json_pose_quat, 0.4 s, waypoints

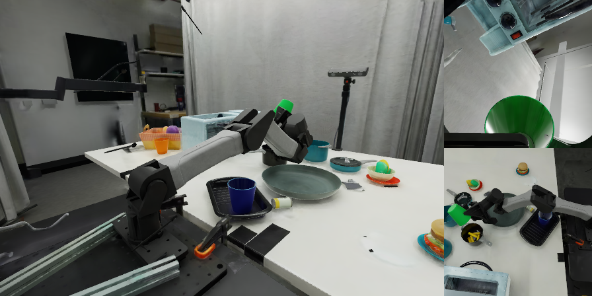R 667 70 229, 47 85 25, -79 27 54, 67. Camera -155 -383 327, 68 69 -26, 70 -71 -3
{"arm": {"position": [0.667, 0.070, 0.229], "rotation": [0.532, -0.143, 0.595, 0.585], "gripper": 0.067}}

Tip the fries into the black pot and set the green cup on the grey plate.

{"arm": {"position": [0.668, 0.072, 0.231], "rotation": [0.531, -0.141, 0.595, 0.587], "gripper": 0.062}}
